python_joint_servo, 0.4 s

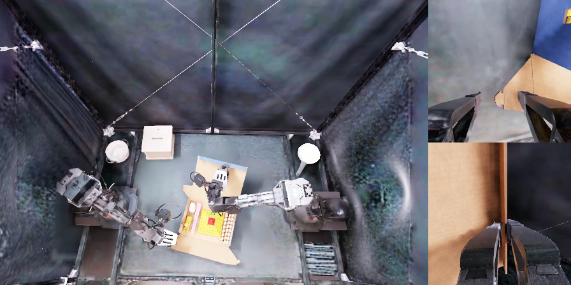R joints 4 25 -3 -64 96 29, 160 -64 196, 91 -21 -36, 35 -9 93, 3. L joints -31 -3 42 3 45 -115, -153 210 52, -1 -11 -99, -16 -98 11, 47. Camera -224 7 1250, 43 -1 -90, 1 -100 2
right.servo_j([0.071, 0.441, -0.049, -1.113, 1.681, 0.504])
right.gripper.move(0.003)
left.servo_j([-0.545, -0.058, 0.733, 0.054, 0.786, -2.004])
left.gripper.move(0.047)

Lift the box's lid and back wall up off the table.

right.servo_j([0.073, 0.445, -0.047, -1.126, 1.675, 0.501])
right.gripper.move(0.000)
